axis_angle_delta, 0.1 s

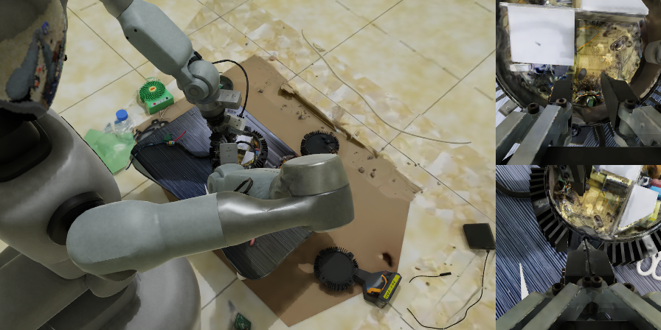R 415 -15 65, 40 49 -77, 78 -63 0, 0. L 467 48 47, 11 -19 -98, -85 -52 0, 25. Camera -34 -574 1187, 37 40 -84, 73 -68 0

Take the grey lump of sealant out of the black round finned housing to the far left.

right position: 0.0 -0.1 -0.2; rotation: -0.85 0.51 -0.15 0.3
left position: 0.3 0.2 -0.5; rotation: 0.81 -0.52 -0.28 0.6; gripper: 2.5
